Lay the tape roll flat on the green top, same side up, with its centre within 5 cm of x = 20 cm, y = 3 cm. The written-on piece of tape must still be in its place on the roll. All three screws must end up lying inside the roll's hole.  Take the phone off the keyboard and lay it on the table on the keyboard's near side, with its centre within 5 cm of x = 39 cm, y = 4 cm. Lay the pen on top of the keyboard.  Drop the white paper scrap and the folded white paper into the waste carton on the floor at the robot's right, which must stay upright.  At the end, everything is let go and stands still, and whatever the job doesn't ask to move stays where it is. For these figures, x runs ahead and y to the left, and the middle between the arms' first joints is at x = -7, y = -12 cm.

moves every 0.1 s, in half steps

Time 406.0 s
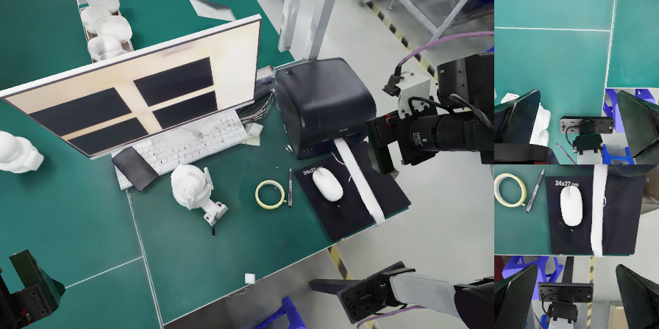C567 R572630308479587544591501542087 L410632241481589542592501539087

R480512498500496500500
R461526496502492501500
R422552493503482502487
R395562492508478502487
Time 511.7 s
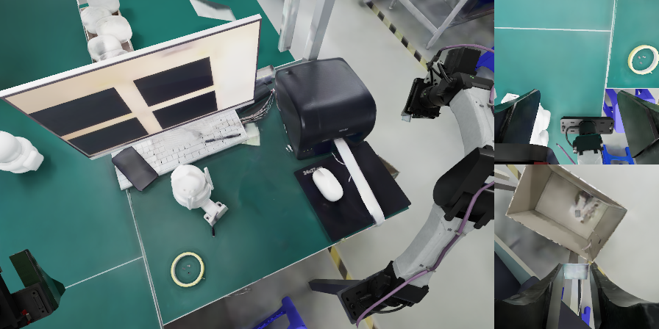C567 R627681367513586550597500474036 L410633241481589542592500540087

R498500499498500499515 L504520559524490506500
L506520584534488512500
L501516604545484518500
R502502497 L495512616550480521500
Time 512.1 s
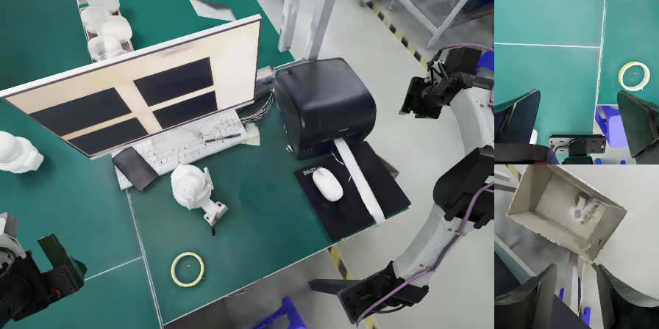C567 R627680368513585550597500474044 L414641251479584550591498541087

R500504496 L489514627552476522500
R500504496 L487514635552474522500
R498504495 L486516644551474524500
R500504496 L485518650551474524500
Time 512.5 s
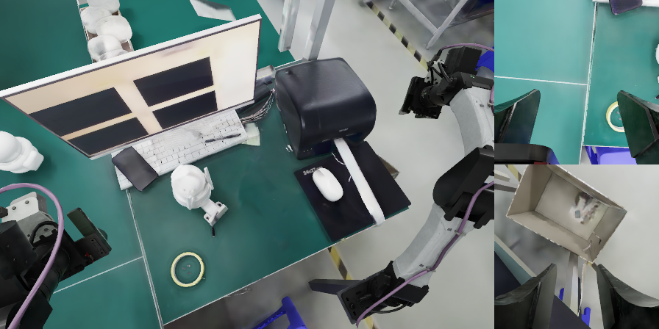C567 R627680368513585550597500474044 L416649268469573562588498547087

R498504495 L483536662547472522500
R500502496 L484552668542470519500
R499502497 L487560671539470517500
L489558671539472517500
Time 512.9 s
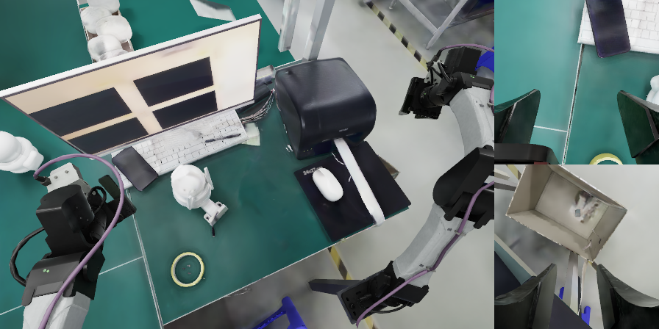C567 R627681367513586550597500474044 L417663291459563566584498554087

L490558666534472512500
L490552666534472510500
L491546664529474505500
L495550653523476499500
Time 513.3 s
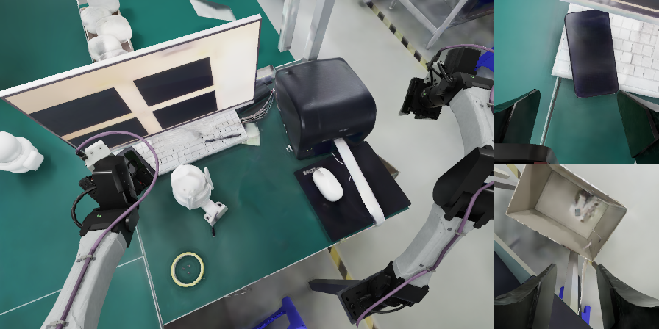C567 R627681367513586549597500474044 L418679314452558566580497561087

L496552610514480499500
L496558569505484498500
L494534531503488502500
L495510520505492503500
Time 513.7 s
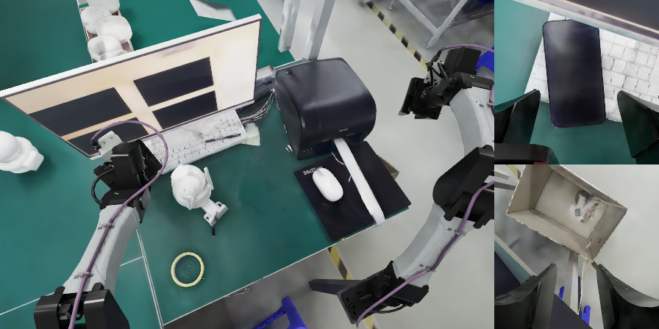C567 R627681367513586549597500474044 L418688324450559563576496564087

L497494514507492504500
L497492514507494504500
L497492514507494504500
L497492514507494504500
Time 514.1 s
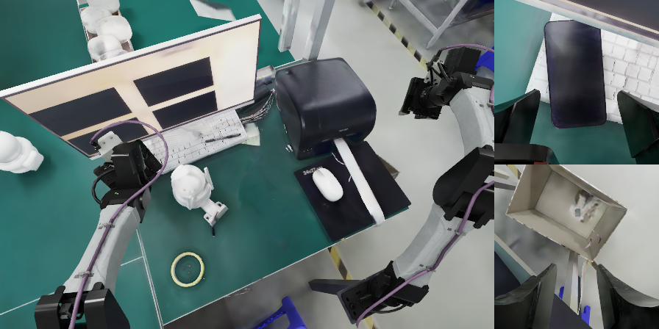C567 R627681367513586549597500474044 L417688324449558563576496565087

L498494515508496502500
L499498511506498501500
L499502506
L498502503
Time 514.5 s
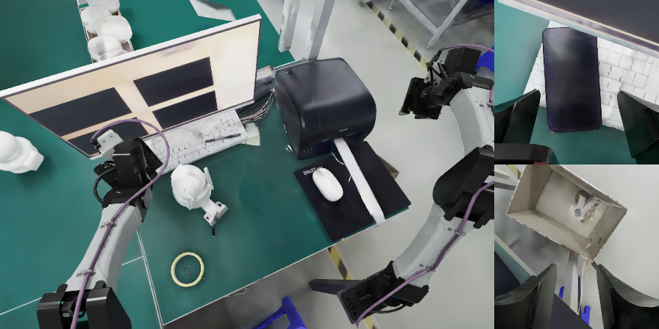C567 R627681367513586549597500474044 L417687326447556564575495566087

hold
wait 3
L499516497496500500500
L498532495491500500500
L498540495489500499500
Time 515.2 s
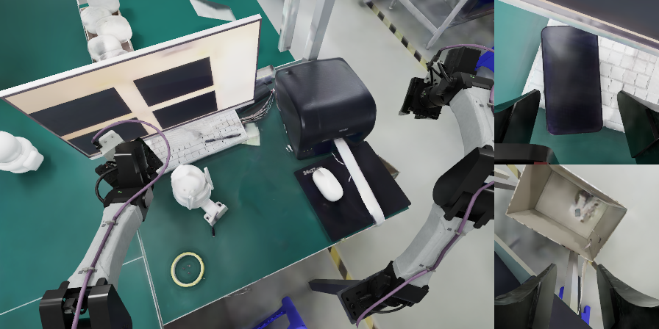C567 R627681367513586549597500474044 L417690326447557563575495566087

L499542493489500499500
L499532490491500500500
L499526490491500500500
L498524492491500500500
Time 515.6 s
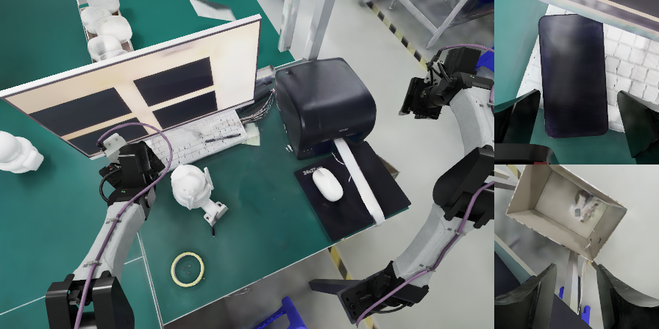C567 R627681367513586549597500474044 L417694325448559562575497566087

L499528490491500500500
L499522490493500501500
L499514490494500499500
L499508490
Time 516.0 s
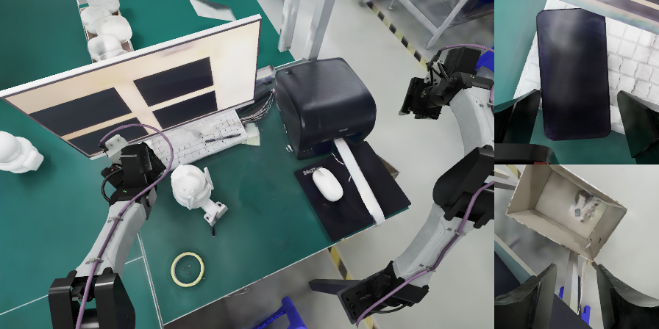C567 R627681367513586549597500474044 L417696325448560561575498566087

L499508490
L499508490
L499508490
L499508490
L499508490
L500508491
L499508493
L500506496
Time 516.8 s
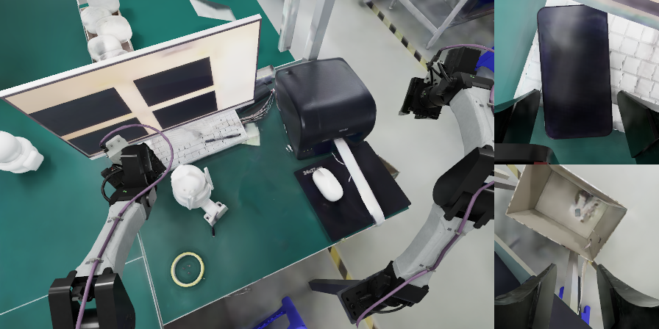C567 R627681367513586549597500474044 L417697325448561560575499566087

L500504496
hold
hold
hold
L501502498500500500475
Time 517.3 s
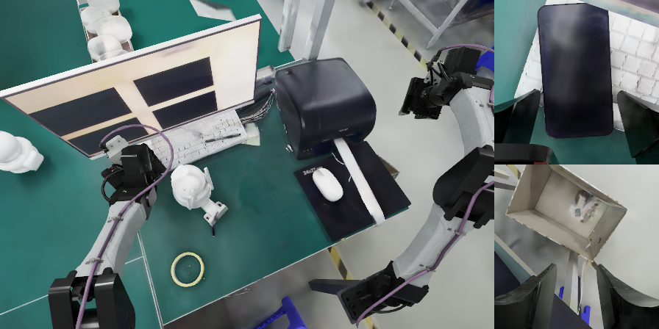C567 R627681367513586549597500474044 L417697324448561560575499566083

L501502498500500500475
L500502500500500500484
L500502500500500500486
L500502500500500500486
L500502500500500500486
L501482503504500500490
L500460504508500502490
L500462504506500501490
L500462504506500501490
L498464503506500501490
L498462503506500501490
L498462503506500501490
L500464504506500501490
L500464504506500501490
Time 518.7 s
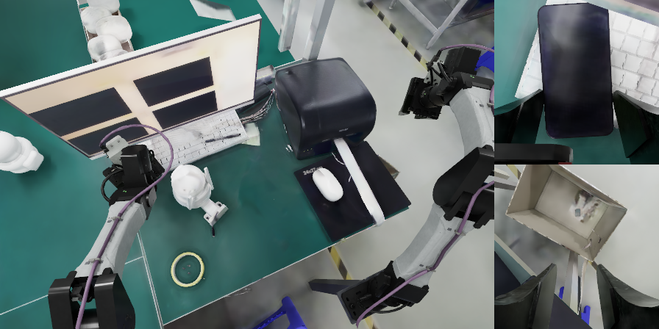C567 R627681367513586549597500474044 L417697324448561559575500566077

L499466506508500502490
L498468508509500500490
L499470511511500501490
L499478511509500500490
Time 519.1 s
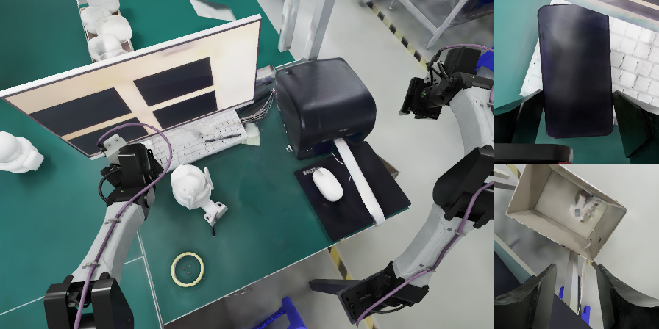C567 R627681367513586549597500474044 L417694324448561560575499566077

L499488511506500501490
L499496511
L500498509
L498498508
